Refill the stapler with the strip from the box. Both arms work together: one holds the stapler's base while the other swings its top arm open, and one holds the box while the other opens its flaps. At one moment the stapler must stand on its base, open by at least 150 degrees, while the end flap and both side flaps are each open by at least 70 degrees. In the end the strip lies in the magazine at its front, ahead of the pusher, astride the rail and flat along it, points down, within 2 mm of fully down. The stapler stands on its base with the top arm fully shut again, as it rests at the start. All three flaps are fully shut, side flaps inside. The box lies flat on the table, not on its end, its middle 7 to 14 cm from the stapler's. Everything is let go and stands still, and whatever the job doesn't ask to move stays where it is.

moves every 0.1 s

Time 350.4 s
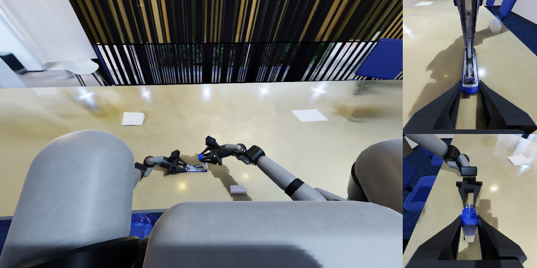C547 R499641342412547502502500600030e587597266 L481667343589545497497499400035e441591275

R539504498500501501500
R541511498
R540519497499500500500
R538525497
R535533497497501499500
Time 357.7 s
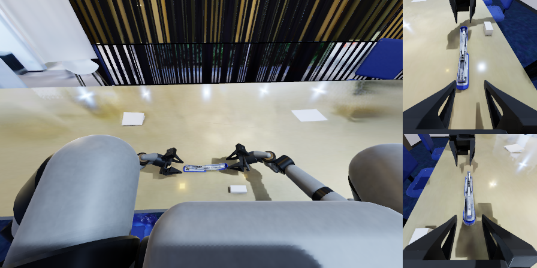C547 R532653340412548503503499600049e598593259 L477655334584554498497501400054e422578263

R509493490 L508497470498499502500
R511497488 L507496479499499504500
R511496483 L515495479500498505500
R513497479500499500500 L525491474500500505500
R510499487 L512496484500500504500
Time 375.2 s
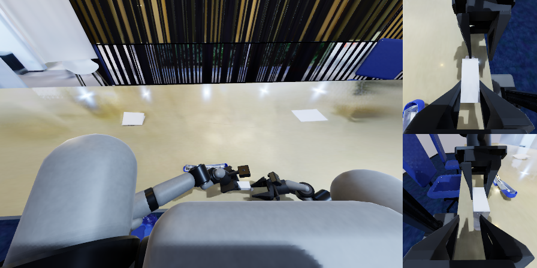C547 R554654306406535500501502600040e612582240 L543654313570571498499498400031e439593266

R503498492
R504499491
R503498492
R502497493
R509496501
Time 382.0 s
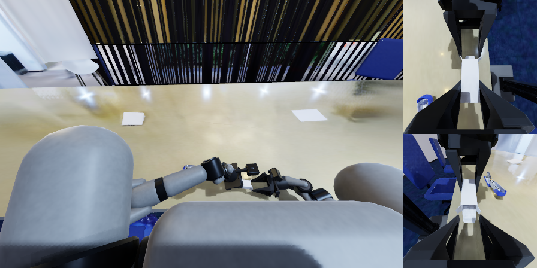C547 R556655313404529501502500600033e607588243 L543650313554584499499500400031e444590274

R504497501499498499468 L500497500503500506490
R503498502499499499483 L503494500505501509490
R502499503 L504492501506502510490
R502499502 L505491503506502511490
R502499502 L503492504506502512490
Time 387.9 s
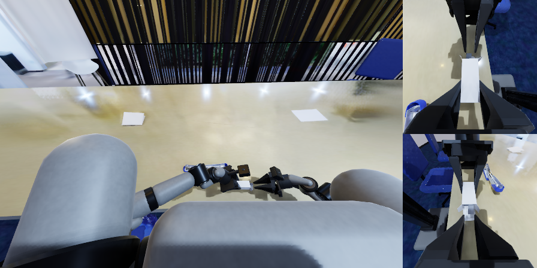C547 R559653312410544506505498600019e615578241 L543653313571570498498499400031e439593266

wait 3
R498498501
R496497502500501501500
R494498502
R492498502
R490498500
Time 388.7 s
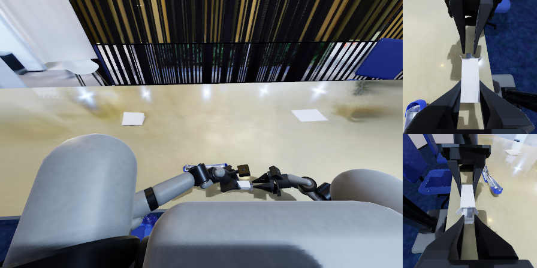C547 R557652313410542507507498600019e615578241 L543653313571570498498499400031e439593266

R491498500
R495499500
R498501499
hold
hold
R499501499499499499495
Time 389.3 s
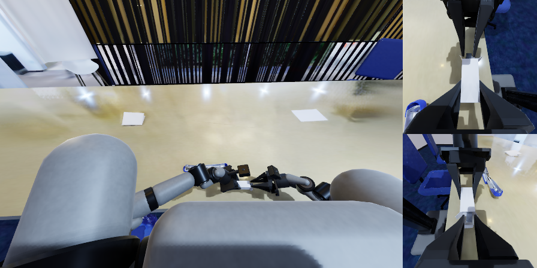C547 R555651313410542507507498600018e615578241 L543653313571570498498499400031e439593266

R499501499499499499495
R500500500499500500491
R500499500499500500493
R500499499500500500495
R500500499500499500495
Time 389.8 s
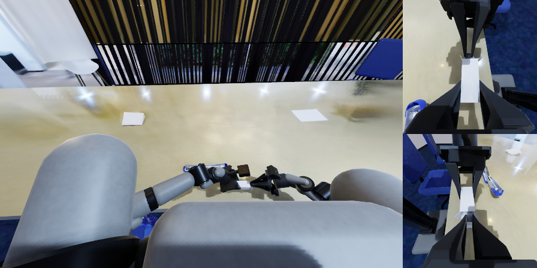C547 R555652313410542507507498600010e615578241 L543653313571570498498499400031e439593266

R500499500500500500495
R499498500500500500505
R500499499
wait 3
R504499500
R509500499
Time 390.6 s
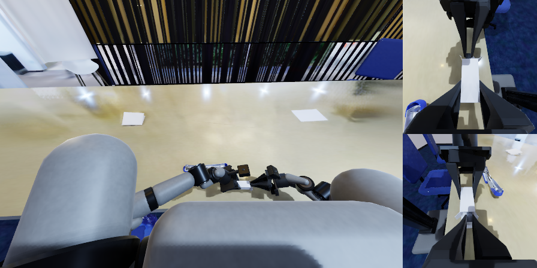C547 R555652314410542507507498600010e615578241 L543653313571570498498499400031e439593266

R515502499
R517502498
R519501498
R519498499
R517499499
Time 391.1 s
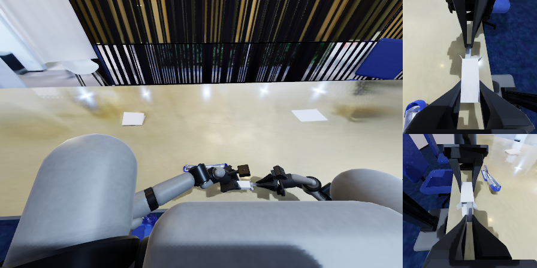C547 R561651313409542507506498600010e615577242 L543653313571570498498499400031e439593266

R517493499
R519487499
R515489500
R506496499
R500498499
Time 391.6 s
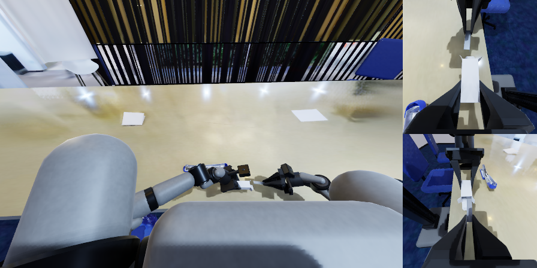C547 R568648313410543507507498600010e618573242 L543653313571570498498499400031e439593266

hold
hold
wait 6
R486498504503500499500 L488499501
R471497507505499498500 L475499501
R464496510506499498500 L467499502
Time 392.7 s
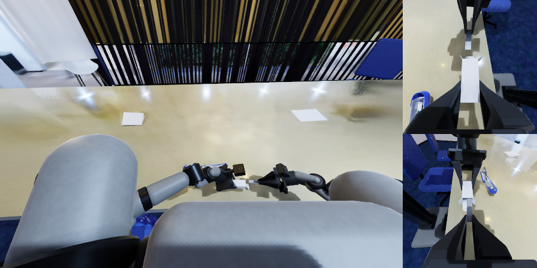C547 R563647314410544507505494600010e618573242 L539653314571570499499500400031e436591265

R478499507503501499500 L480499499
R478497509504501499500 L482498497
R471498512506500497500 L478496497
R462494513507500498500 L469498500
R477495510505501499500 L479501499
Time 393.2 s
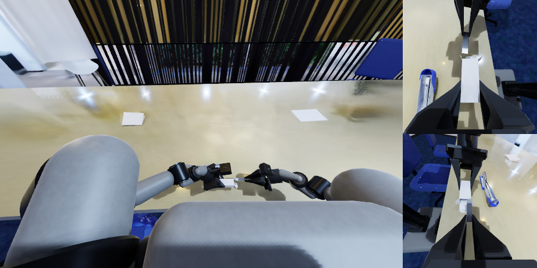C547 R547647317412546510503485599010e615578242 L524653315570571500500500400031e427584262

R478496511505501498500 L482499497
R472497512506501497500 L478496497
R461493513507500499500 L469498499
R477495511505501499500 L480500498
R478494512505501499500 L482498497
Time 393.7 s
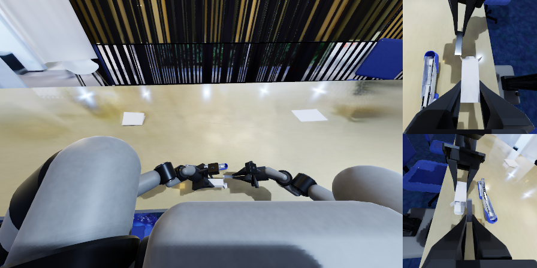C547 R534647320413548513502477597010e610584242 L513652315570571499499500400031e421578260

R472496512506501497500 L478496498
R462493514507501498500 L468498500
R476494511505501499500 L480500498
R479495515506501499500 L481500497
R473497519507501497500 L476498498
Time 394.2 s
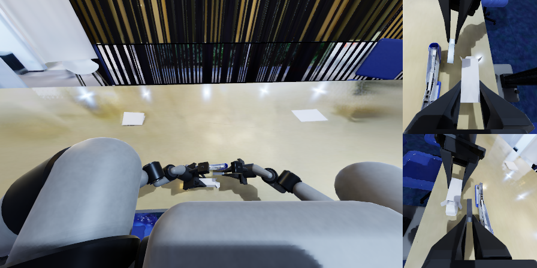C547 R521646324415551517500468595010e605590244 L503651315572570499499500400031e416571258

R464495521508501498500 L467499500
R467497523508501497500 L466501499
R470499527508501497500 L468499498
R470499528509501497500 L468499499
R482498520506502498500 L479500499
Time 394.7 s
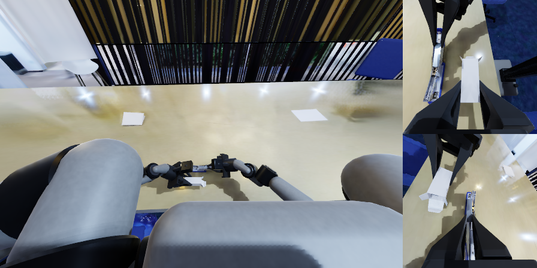C547 R505647333418552522496456590010e593598250 L487650316571571499499500400031e412563256

R481497519505501498500 L480500498
R476501522507501497500 L476498498
R467498526508501497500 L467499501
R479495518505501499500 L478500500
R487500519505501500500 L479499498
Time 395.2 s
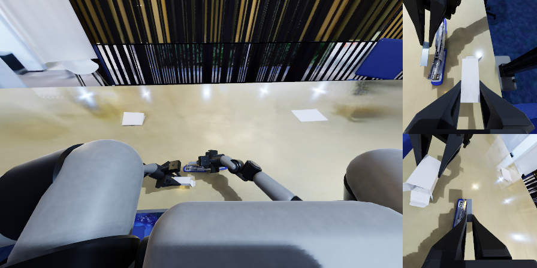C547 R494648339419553525494450586010e585602256 L476650317570571499499500400031e410558256

R489508519506501499500 L474498499
R487507518506501499500 L468499501
R488497512504500500500 L481500500
R493497506 L488499498
R497500503 L488498498
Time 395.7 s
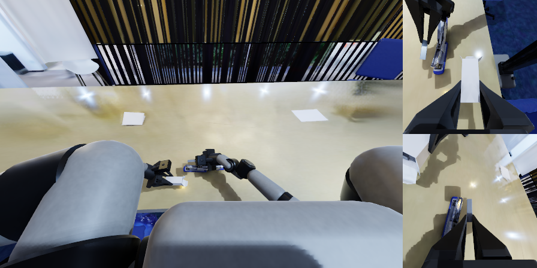C547 R492653345421554529493445583010e580603260 L466649317571570499498500400031e409555255

R498503501 L484499500
R497500501 L486499500
R496499501 L490499499
R496499501502500501500 L492499499
R496500501 L492499499
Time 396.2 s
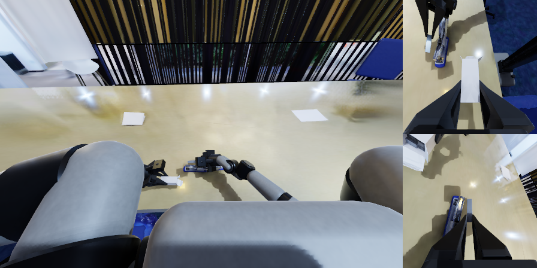C547 R492654345421554529493445583010e580603260 L461649317571570499499500400031e409554255

R497500501 L492498500
R497499501 L492499500
R497498501 L494499500
R497498501 L497499499
R497498501 L499499499
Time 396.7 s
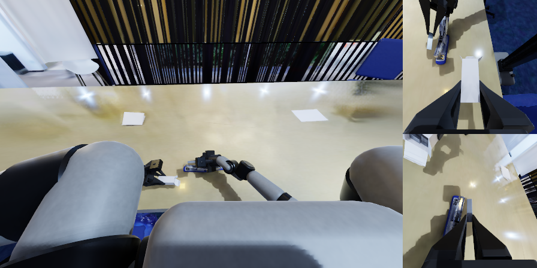C547 R492654345421553530493444583010e580603260 L458649317571570499499499400031e408553255

R497498501
hold
hold
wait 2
R500502496500501497500
R499505491500503495500
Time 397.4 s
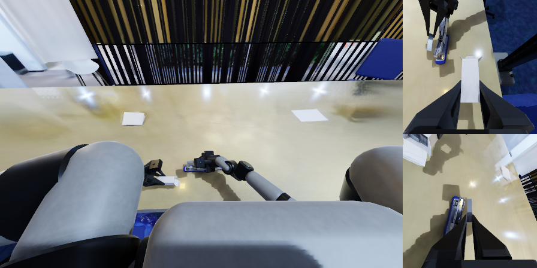C547 R490654344422554531493443582010e579603260 L458649317571570498499499400031e408553255

R499506491500502497500
R502508493
R504507496
R504506495
R504506496496501499500
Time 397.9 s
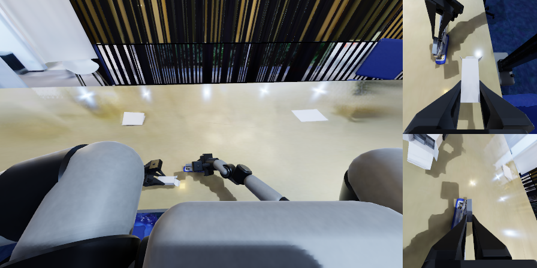C547 R489656341423555532493443582010e579604258 L458649317571570498499499400031e408553255

R504505497492502499500
R503502499488502500500
R503501500486502501500
R502499502486503501500
R503499504486503500500
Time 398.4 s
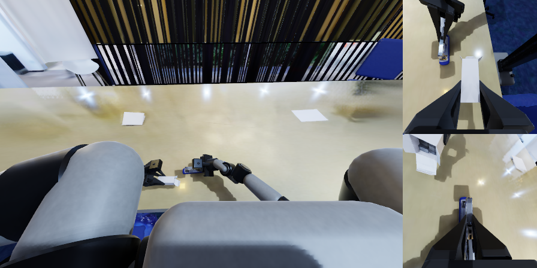C547 R489659339423560521496463593010e578604258 L458649317571570498499499400031e408553255

R503499504486503500500
R503498504486503501500
R502498504486503502500
R503498505486503501500
R503499504486503501500
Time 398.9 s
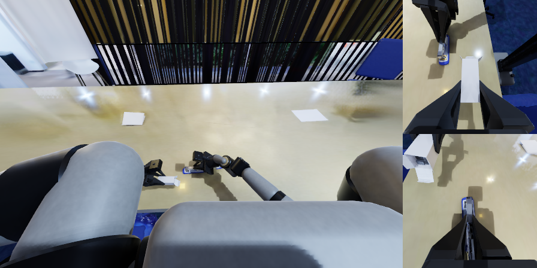C547 R489659339422562509501487599010e576604261 L458649317571570498499499400031e408553255

R502499505487503501500
R501499505490502501500
R499498504493501501500
R498498503496501501500
R497498503498501502500
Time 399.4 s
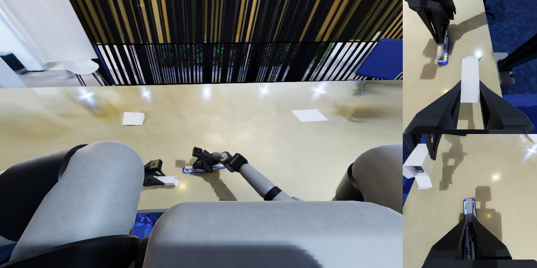C547 R488659340422562503503499600010e573604264 L458649317571570498499499400031e408553255

R499499503
R501499502
R501498502
R501498502
R502498502
R502498502
R501498501
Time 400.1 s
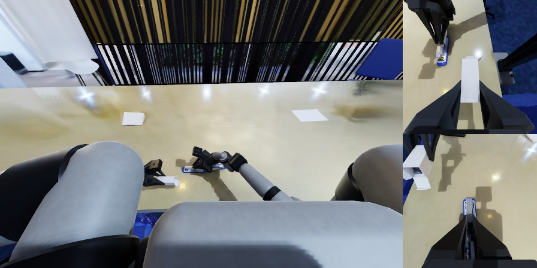C547 R488659340421561503504500600010e572604264 L458649317571570498499499400031e408553255

hold
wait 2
R501499500500500500514
R501499500500500500512
R500499500500500500508
hold
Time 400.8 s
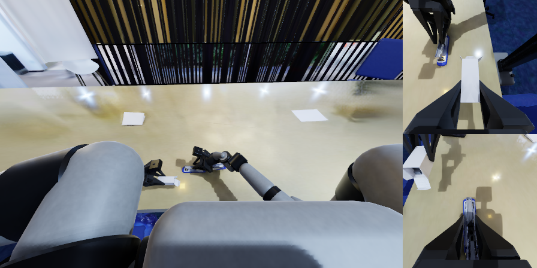C547 R488659341421561503504500600021e572604264 L458649317571570498499499400031e408553255

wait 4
R500497500
R500495500
R500491500
R501489500
R502494499
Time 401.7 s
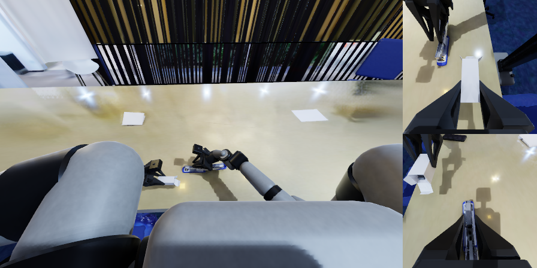C547 R488655341420560504504500600021e573604264 L458649317571570498499499400031e408553255

R502499499
R502501498
R501502498
R501501499
hold
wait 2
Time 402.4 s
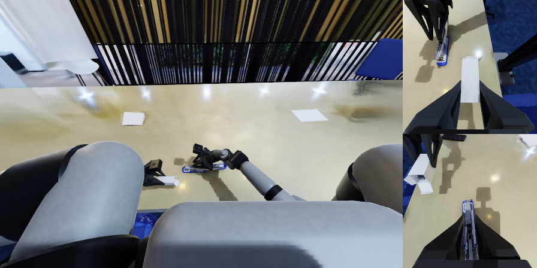C547 R488655341421561504505500600021e574604264 L458649317571570498499499400031e408553255

hold
hold
R507487495500499502536 L509500499
R515475491500499504536 L517501498
R517476492501500504522 L519500497
R525488489500501505500 L519502497
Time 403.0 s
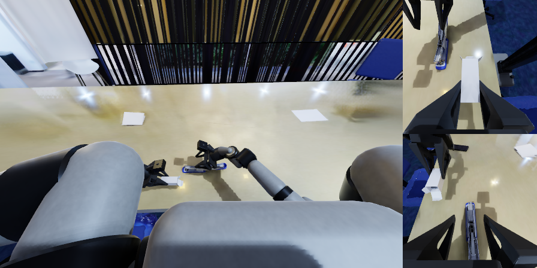C547 R492646340418557503503498600057e579603262 L462649317571570498499499400031e409553255

R529493483499500508500 L518503498
R533494481500499509500 L521502498
R519496487501499505500 L514501499
R514502482501499506500 L514501498
R515502475502499510500 L517502498502500501490
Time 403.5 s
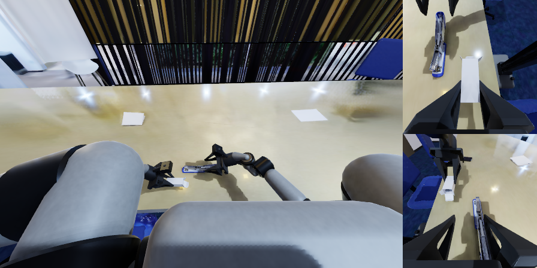C547 R504643331410544502502499600057e587602250 L469651315571571498499498400031e409556255

R521508470500500509500 L522501497
R515514467499500508500 L521501498
R507515467501499509500 L519501499
R505516470501499508500 L519501498
R506514480499500504500 L514500499
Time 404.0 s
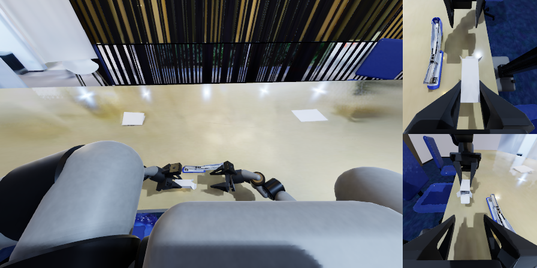C547 R509649316405530501501499600057e590602238 L478651314571571498499499400031e410559255

R497508488500501503500 L516501499
R490505492501501503500 L518502498
R488505494 L521500498
R490503495 L513500500
R492501499 L510500500
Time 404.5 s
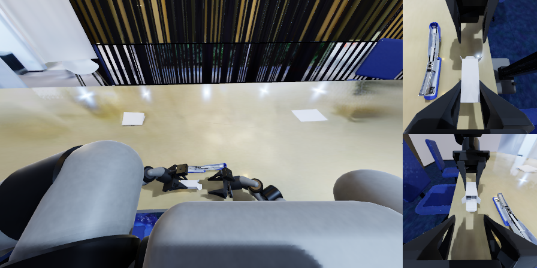C547 R506652312404528501501500600057e588603235 L484652314571571498499499400031e411562255

R492500502 L511500499
R490499502 L513500499
R491500503 L511500500
R492501503 L510500500
R492500503 L511499499
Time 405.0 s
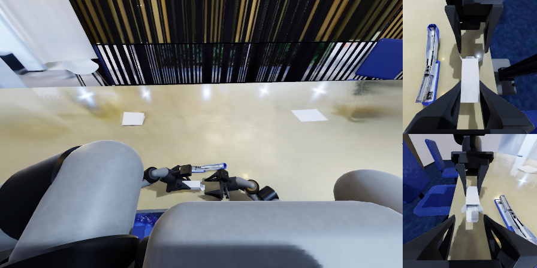C547 R502653311404528501501500600057e586604236 L488653313571571498499499400031e412563256

R494499504 L510499499
R497499504 L506499500
R499500503 L504499500
R499500503 L503499500
R499500503 L503499500
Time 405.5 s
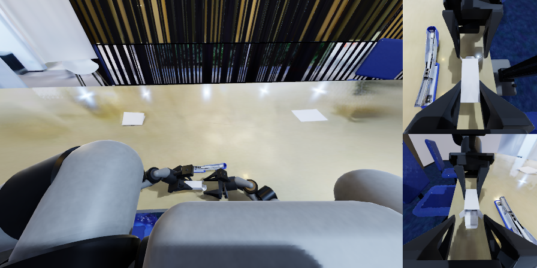C547 R501652311404527501501499600057e586605236 L489653313571571498499499400031e412564256

R499500503 L503500500
L503499501
L502499501
hold
hold
hold
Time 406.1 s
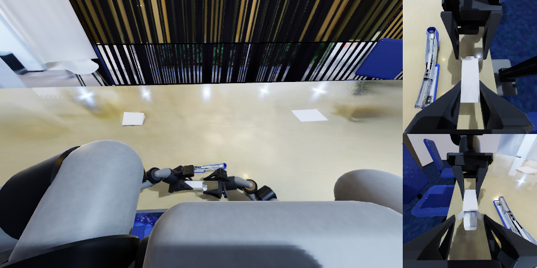C547 R501652312404527502502499600057e585605236 L490653313571571499499500400031e412564256

R500500500500500501460
R500500500500500501460
R500498500501499501472
R499497500501499500492
R500497499
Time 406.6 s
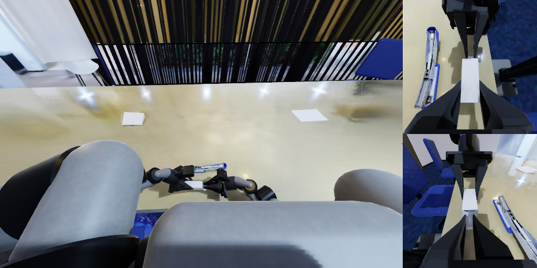C547 R501653312404527502502499600013e585605236 L490653313571571499499500400031e412564256

hold
hold
hold
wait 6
R496501500499500500500
R492501501498500501500
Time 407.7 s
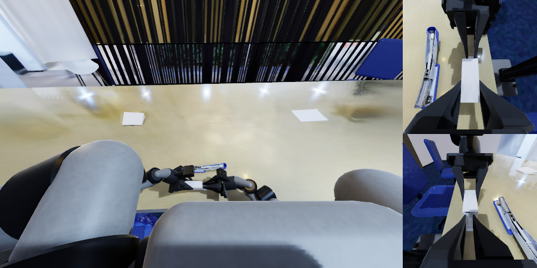C547 R500653312404527502501499600013e585605236 L490653313571571499499500400031e412564256

R490501502
R489500503497500501500
R491498503 L503497500
R494497502 L505496499
R501497501500500500500 L505496499
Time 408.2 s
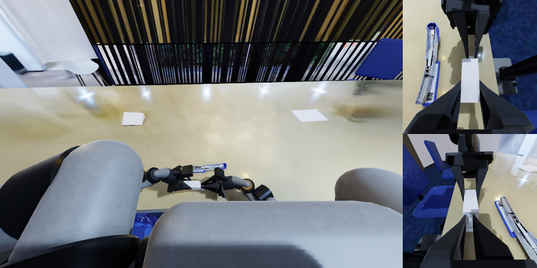C547 R499653312404527501501501600013e584605237 L488654314569572500500500400031e412564256

R505498500500500499500 L505497499
R509499500 L505497499
R506500501499501499500 L503498499
R505500501499501498500
R507500501 L498501499
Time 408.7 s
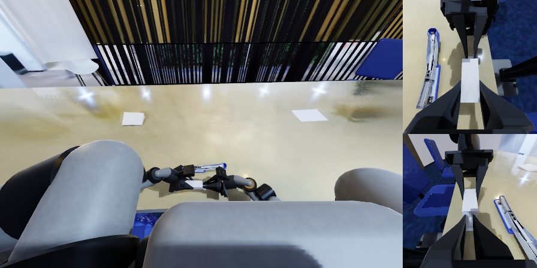C547 R501653312404529500501501600013e586605237 L490652313571571499498501400031e412564256

R509500501500500498500 L497501500
R509500501 L496501500
R509500502500501498500 L496501501
R506500501 L496501501
R503500501 L497501501
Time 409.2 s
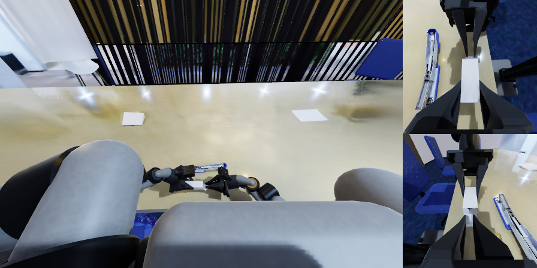C547 R503652312405531500500501600013e588604237 L490652313571570499498501400031e412565256

R502502501 L498500501
R502501502 L498500500
R502501502
R502501502
R502501502
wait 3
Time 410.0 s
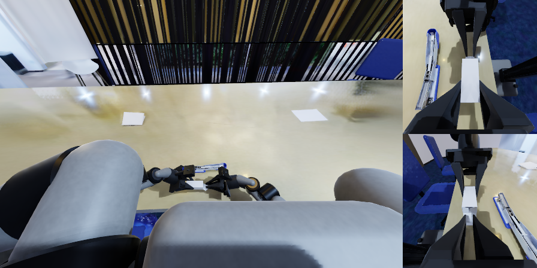C547 R504653312405531500501501600013e588603237 L490652313571570499498500400031e412565256

R511505501502501497487
R522511501504501493487
R515521499502500491500
R501526498501499491500
R487515499501500496500
